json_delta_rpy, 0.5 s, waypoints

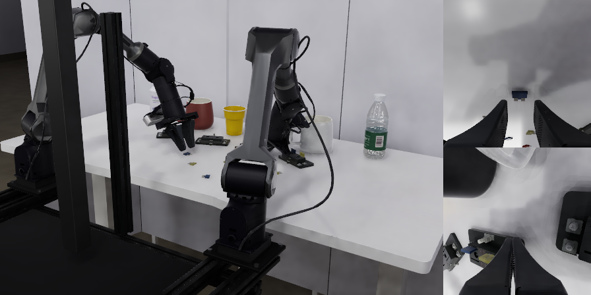R 429 -109 19, 39 47 -79, -31 -74 -60, 0. L 307 80 28, -6 -44 -89, 99 -13 0, 27. Camera -826 -796 500, 79 53 -32, 56 -83 0

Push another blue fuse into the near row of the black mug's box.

{"right": {"position": {"x": 0.0, "y": -0.1, "z": 0.1}, "rotation": {"roll": 0.0, "pitch": 0.0, "yaw": 0.1}}, "left": {"position": {"x": -4.0, "y": 0.8, "z": -14.8}, "rotation": {"roll": 0.5, "pitch": 1.2, "yaw": -0.6}, "grip": 0.28}}
